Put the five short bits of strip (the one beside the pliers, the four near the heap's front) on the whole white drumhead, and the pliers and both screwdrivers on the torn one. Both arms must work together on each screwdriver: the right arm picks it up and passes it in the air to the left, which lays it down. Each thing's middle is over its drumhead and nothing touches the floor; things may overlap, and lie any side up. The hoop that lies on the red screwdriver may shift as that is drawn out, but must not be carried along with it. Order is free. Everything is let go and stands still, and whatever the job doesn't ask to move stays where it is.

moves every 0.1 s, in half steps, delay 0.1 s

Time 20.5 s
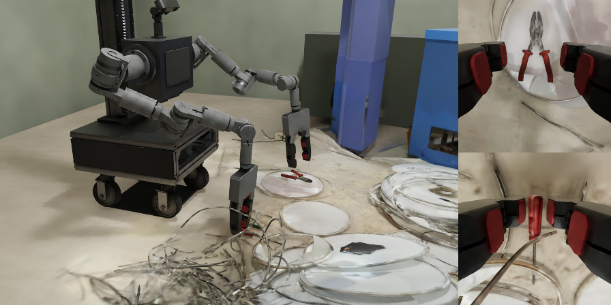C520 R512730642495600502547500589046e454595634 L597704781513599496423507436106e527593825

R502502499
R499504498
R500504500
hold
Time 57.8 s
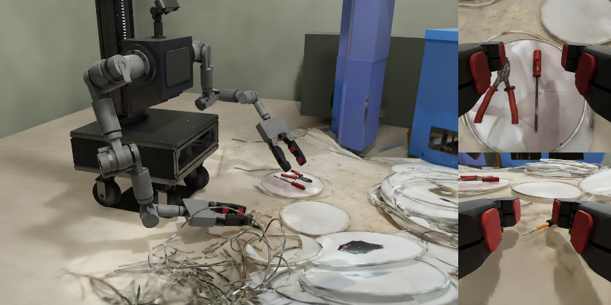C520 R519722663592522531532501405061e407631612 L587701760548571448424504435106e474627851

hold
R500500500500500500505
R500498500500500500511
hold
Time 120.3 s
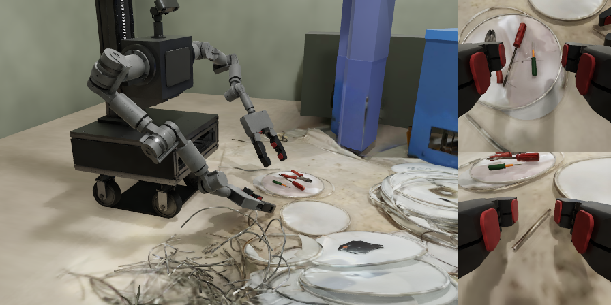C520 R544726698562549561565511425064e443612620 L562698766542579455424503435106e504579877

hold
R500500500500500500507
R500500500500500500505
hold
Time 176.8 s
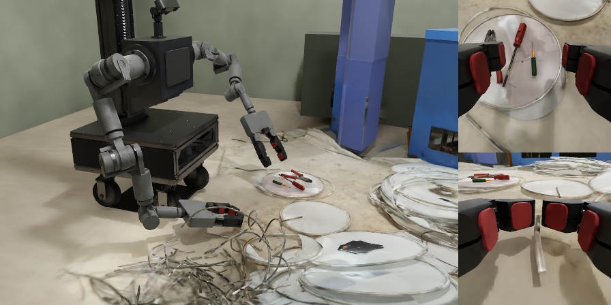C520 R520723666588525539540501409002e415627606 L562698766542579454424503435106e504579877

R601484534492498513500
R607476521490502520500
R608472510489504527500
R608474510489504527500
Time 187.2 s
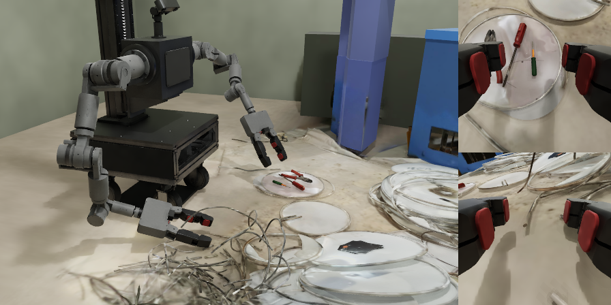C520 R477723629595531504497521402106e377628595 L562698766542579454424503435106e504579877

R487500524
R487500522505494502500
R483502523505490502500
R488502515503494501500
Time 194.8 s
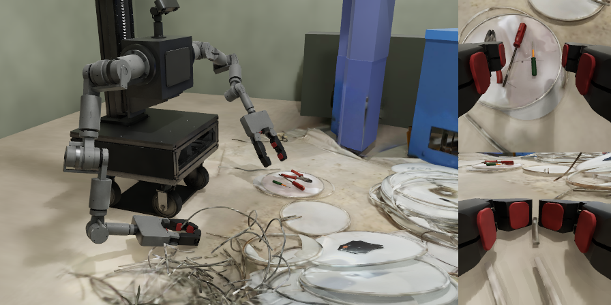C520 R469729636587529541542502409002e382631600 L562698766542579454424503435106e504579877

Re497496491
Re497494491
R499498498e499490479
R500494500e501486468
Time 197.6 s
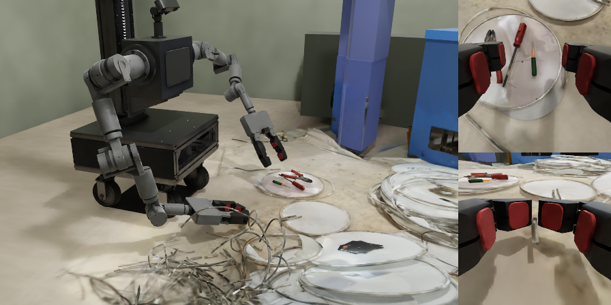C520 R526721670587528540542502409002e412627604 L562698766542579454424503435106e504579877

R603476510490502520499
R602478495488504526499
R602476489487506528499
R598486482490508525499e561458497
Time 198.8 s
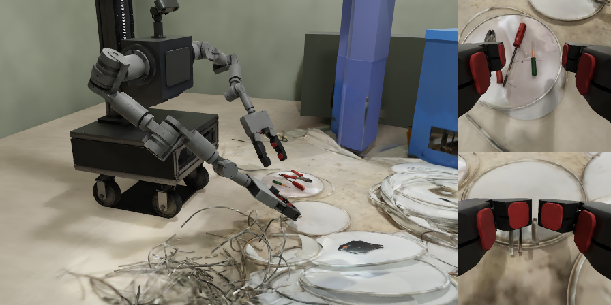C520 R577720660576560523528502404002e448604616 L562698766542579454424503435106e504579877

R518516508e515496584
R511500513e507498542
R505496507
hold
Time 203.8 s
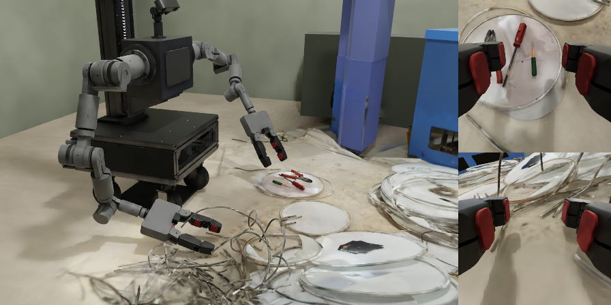C520 R485722613594529484477523405106e377629600 L562698766542579454424503435106e504579877

R500506500
R500504500
hold
hold
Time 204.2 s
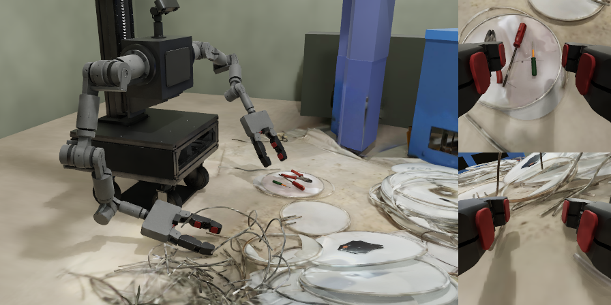C520 R485723613595528484477522405106e377630601 L562698766542579454424503435106e504579877

R496500512503498501500
R491500522505498502500
R491500522505498502500
R491500522505498502500
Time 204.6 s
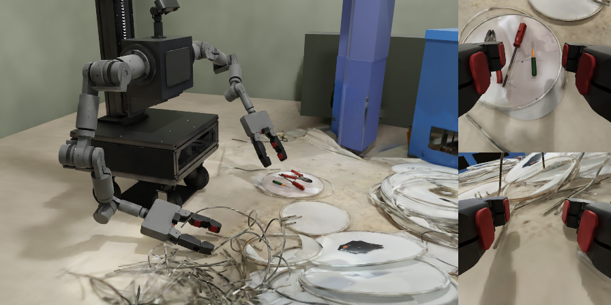C520 R484723615594530485478523405106e376629600 L562698766542579454424503435106e504579877

R490500527505498502500
R492502524505498502500
R489502523505496502500
R488502526504496501500
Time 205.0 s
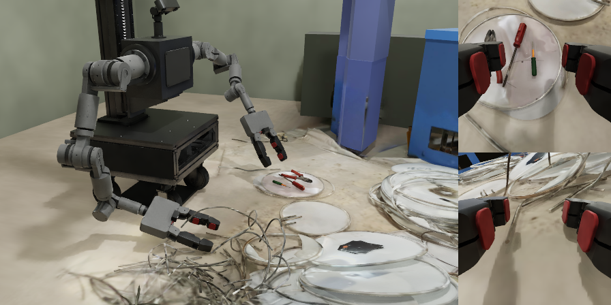C520 R482722620594531488480525405106e375629599 L562698766542579454424503435106e504579877

R490502525
R492502524500496500500
R489502523499494498500
R488502521499494498500
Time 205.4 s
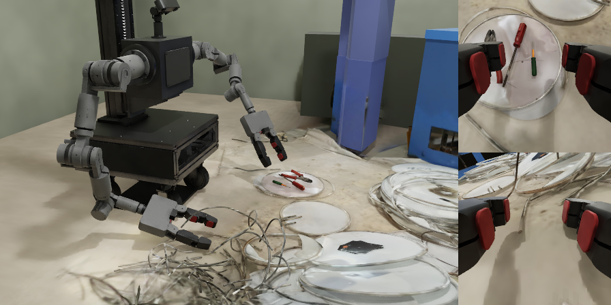C520 R479723626595531492483526405106e375630601 L562698766542579454424503435106e504579877

R488504521499494498500
R487504524499492496500
R490502519499494498500
R488502508499482503500
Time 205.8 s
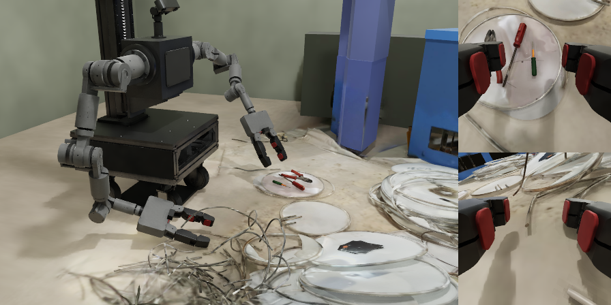C520 R478724629596529495488525404106e375629601 L562698766542579454424503435106e504579877

R484504502497470503500
R479504495497466503500
R478504493498464505500
R481504494496466506500
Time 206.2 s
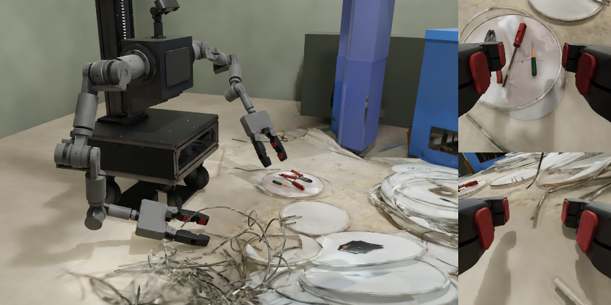C520 R473724631592532522515523404106e378624589 L562698766542579454424503435106e504579877

R483502493497470503500
R484502508499480503500
R484502521500490500500
R486502520502494499500
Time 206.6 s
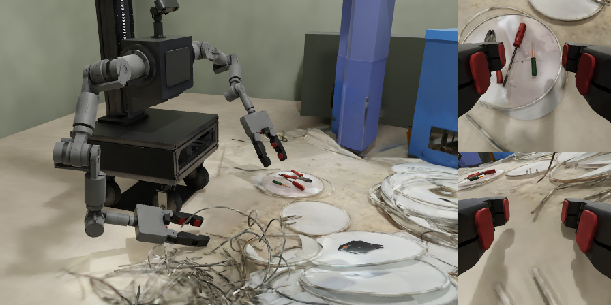C520 R471724631589534532526521406106e381621582 L562698766542579454424503435106e504579877

R487500522502494499500
R485502524502494499500
R487502522503494501500
R487500522
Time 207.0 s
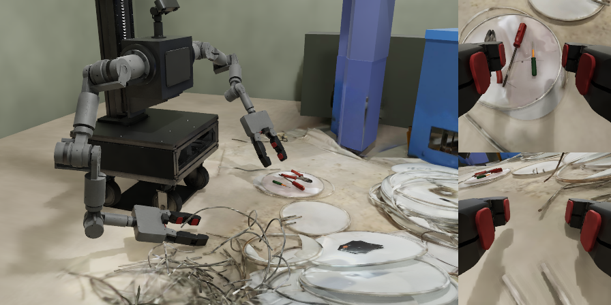C520 R468724635587533536531520407106e380622584 L562698766542579454424503435106e504579877

R487504522503498501500
R488504519
R489502517503498503500
R489502517505498502500
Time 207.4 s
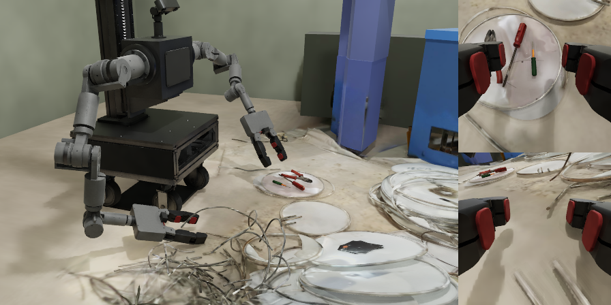C520 R466724638587532537532520407106e380623585 L562698766542579454424503435106e504579877

R490502514
R491504516503498503500
R492502513
R493502509
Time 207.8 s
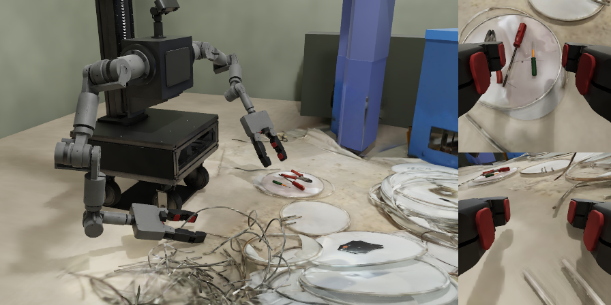C520 R466724640586532538533520408106e380623585 L562698766542579454424503435106e504579877

R491504512
R493504511503498501500
R493504511
R493502509
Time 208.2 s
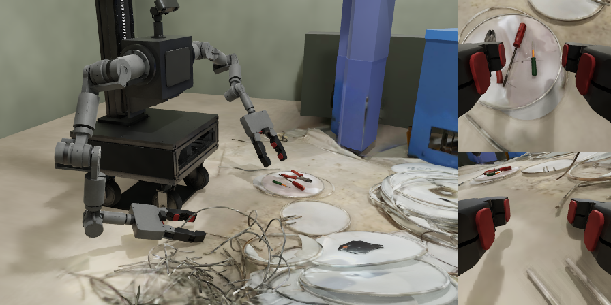C520 R465724641586532539534519408106e380623585 L562698766542579454424503435106e504579877

R493502509505500502500
R493504509
R493502509
R493502509
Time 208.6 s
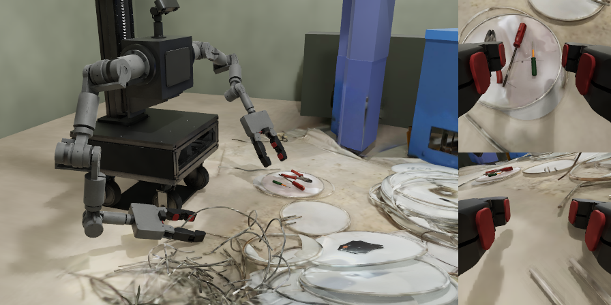C520 R464724643586532540535520408106e380623586 L562698766542579454424503435106e504579877

R493504509
R494504508
R494504508503498503500
R494504506
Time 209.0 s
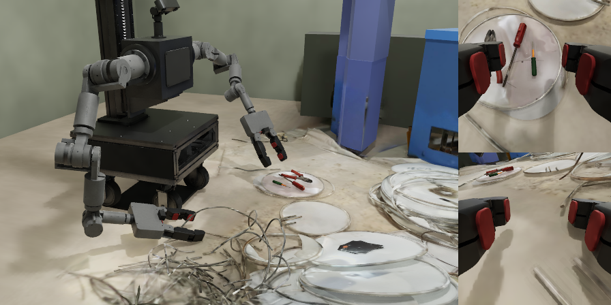C520 R464724644586532540535520409106e380623586 L562698766542579454424503435106e504579877

R493504509
R493502509
R494502508
R494504508
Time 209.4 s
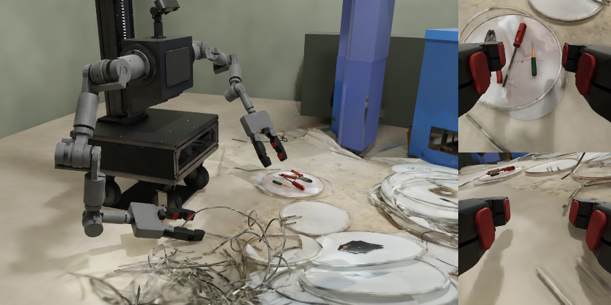C520 R463724645586532540536520409106e380623586 L562698766542578454424503435106e504579877

R494504506
R495504504
R497502503
R495502504506500504500
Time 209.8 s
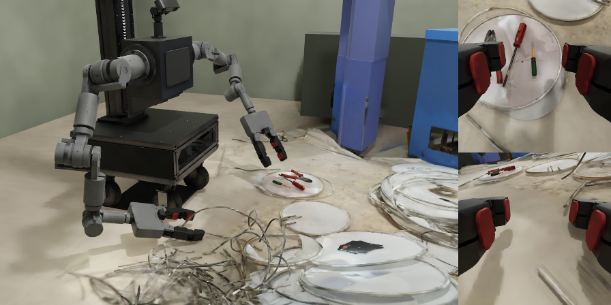C520 R463724645586532540536520409106e380623586 L562698766542578454424503435106e504579877

R500500500500500500500
hold
R496500501
hold
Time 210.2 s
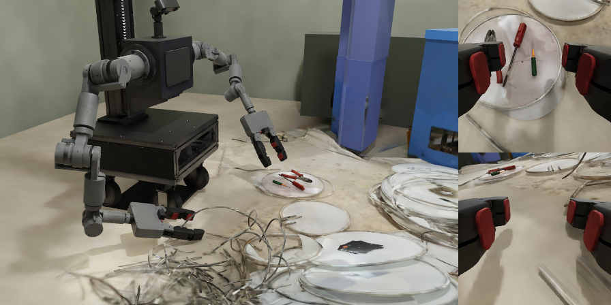C520 R463724645585532541536520409106e380623586 L562698766542579454424503435106e504579877

hold
hold
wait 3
R503490501502500499500
R505484502503500497500
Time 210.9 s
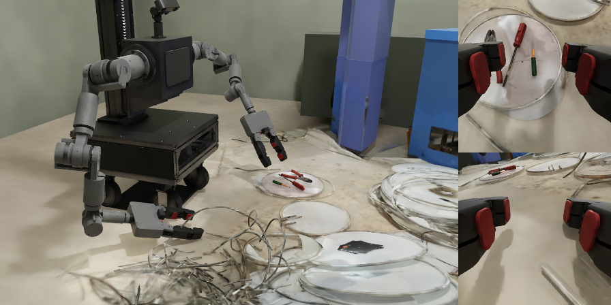C520 R462724646585532541536522409106e379623586 L562698766542578454424503435106e504579877

R516484479504512499500
R529484458503526501500
R541490443501534502500
R546496433500540500500
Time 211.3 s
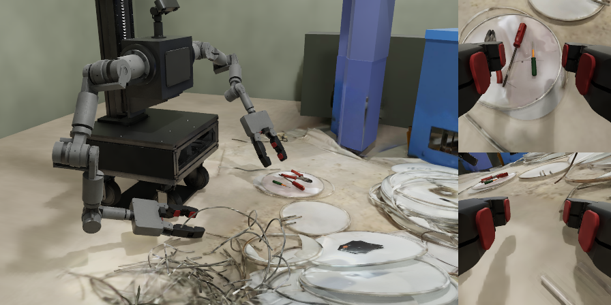C520 R468721640591532528521525405106e377623586 L562698766542578454424503435106e504579877

R546498433500538500500
R542500438500534500500
R539502442498530501500
R534504447497524503500
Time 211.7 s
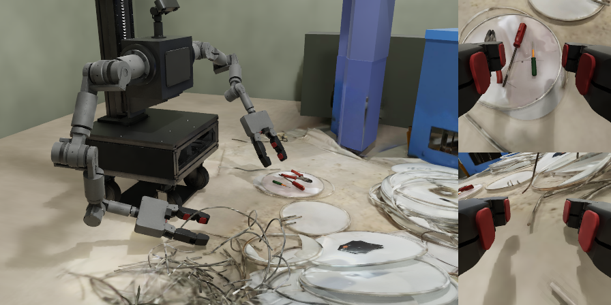C520 R477721626595532504496524403106e375625590 L562698766542578454424503435106e504579877

R530504453497520503500
R527504456496518501500
R515502476498510501500
R504500492
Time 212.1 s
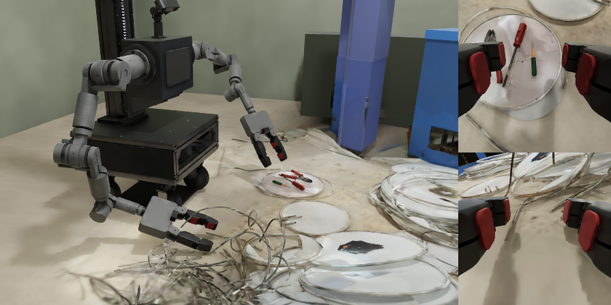C520 R483721618594533492483523404106e376626592 L562698766542578454424503435106e504579877

hold
hold
hold
hold
R499504498497500499500
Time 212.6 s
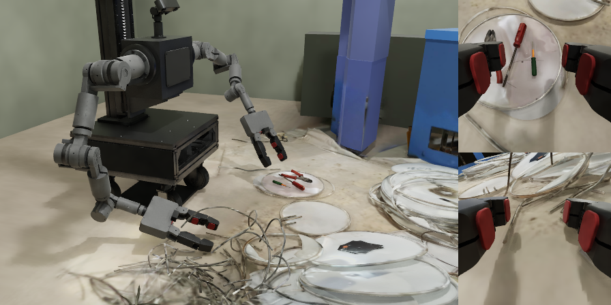C520 R483721618594533492483523404106e376626593 L562698766542578454424503435106e504579877

R499510498
R499510498
R500510500
R500508500
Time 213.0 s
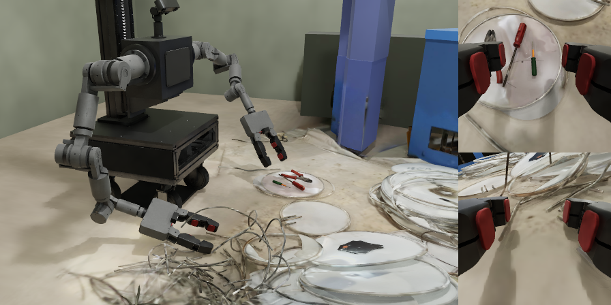C520 R483723616594532491484521404106e376627594 L562698766542578454424503435106e504579877

hold
hold
hold
R496502512
R491502522
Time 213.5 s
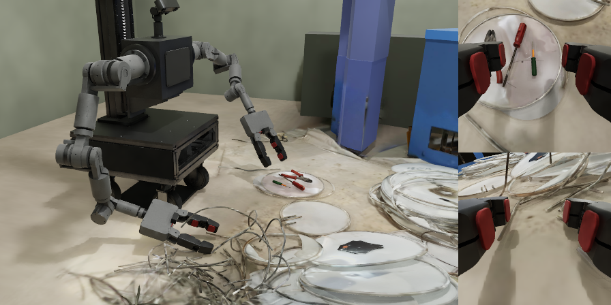C520 R482723617594532491484521404106e376628596 L562698766542578454424503435106e504579877

R490500525502498499500
R490500525
R488502526504498501500
R490502525
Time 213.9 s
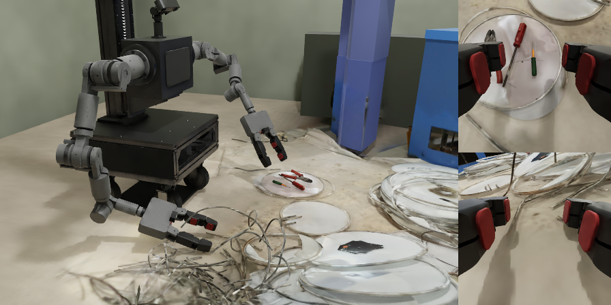C520 R480723621595531492485521403106e375629598 L562698766542578454424503435106e504579877

R490502525504496499500
R489502527
R490502525504498499500
R485502524502492499500
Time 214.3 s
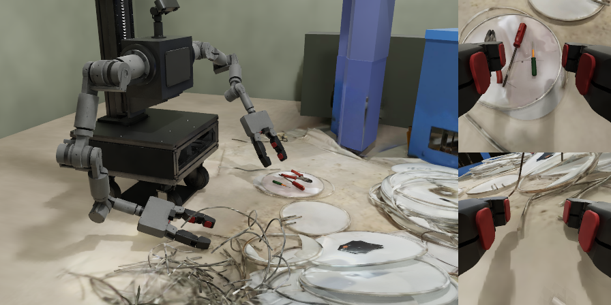C520 R478723626595530494487522403106e375629598 L562698766542578454424503435106e504579877

R483502525503488501500
R481504513501476504500
R479506501499464503500
R476506494497462503500
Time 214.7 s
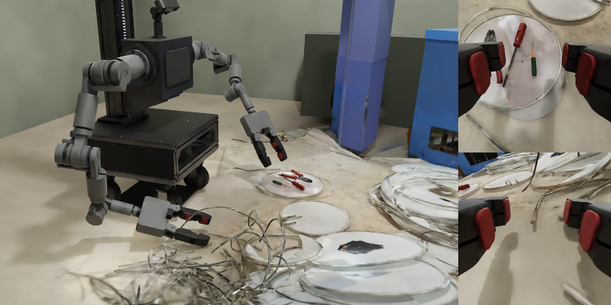C520 R475723631594531512505523403106e376626592 L562698766542578454424503435106e504579877

R477504495498462505500
R480504503499472503500
R479504514500482500500
R482504521503488501500
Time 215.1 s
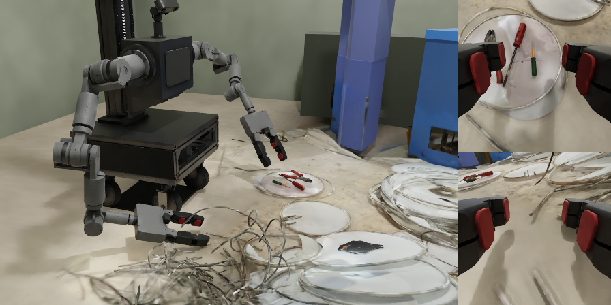C520 R471723631589532531525519405106e380621583 L562698766542578454424503435106e504579877

R483504525503492501500
R485504522503494501500
R485504524
R487502522503498503500
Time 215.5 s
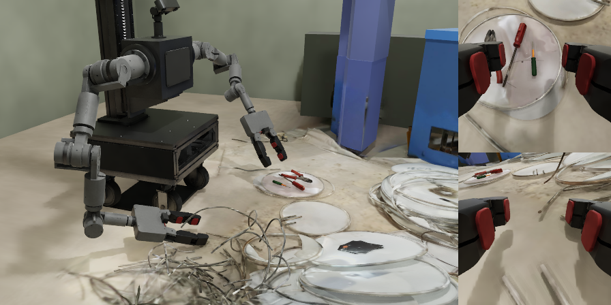C520 R468723635588532535530518406106e380622583 L562698766542578454424503435106e504579877

R487504522505496502500
R488506519
R478516533506496506500e503510514
R490504519
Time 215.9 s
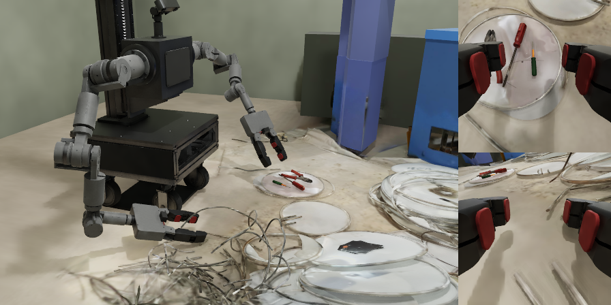C520 R467723638587532537533518407106e380622584 L562698766542578454424503435106e504579877

R492504513
R491504512
R491504512505498502500
R491504512505498502500
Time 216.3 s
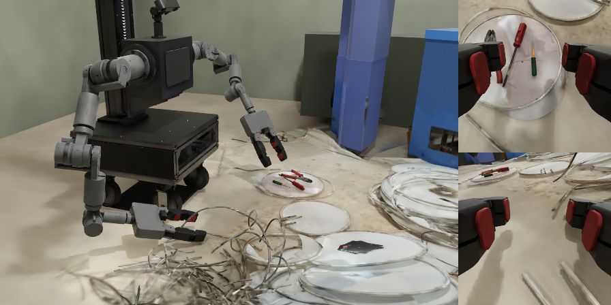C520 R466723640587532538533518408106e380622584 L562698766542578454424503435106e504579877

R491504512
R493504509
R493504509
R493504509
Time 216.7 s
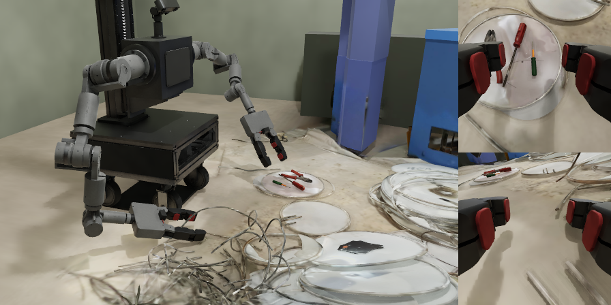C520 R465723642587532538534518408106e380623585 L562698766542578454424503435106e504579877

R494504508
R494504508
R494504506
R494504506505498502500
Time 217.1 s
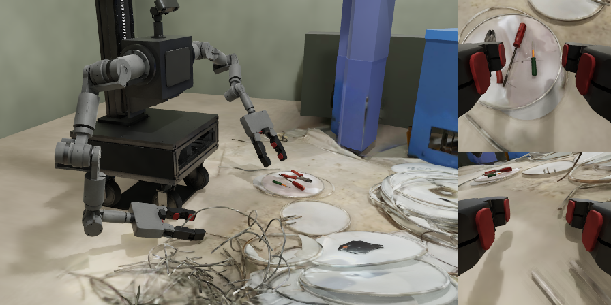C520 R465723643587532538534518408106e380623585 L562698766542578454424503435106e504579877

R494504506505498502500
R494504508
R494506506
R494504508
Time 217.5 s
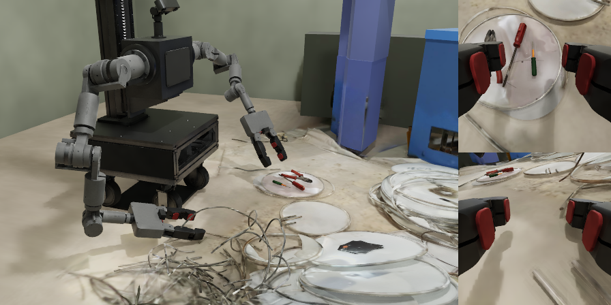C520 R464723644586531539535519408106e380623585 L562698766542578454424503435106e504579877

R494504508504500505500
R492504507
R493504505
R494504506
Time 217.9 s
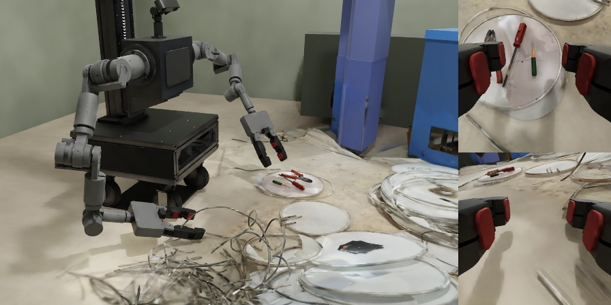C520 R464723645586532540535519408106e380623585 L562698766542578454424503435106e504579877

R495504504
R497504503
R497504503
R496506501
R500500500500500500500
R500500500
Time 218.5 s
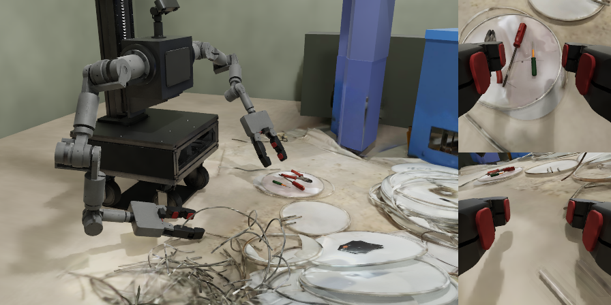C520 R464723645586532540535519408106e380623585 L562698766542578454424503435106e504579877

R498502501
R497500499
hold
hold
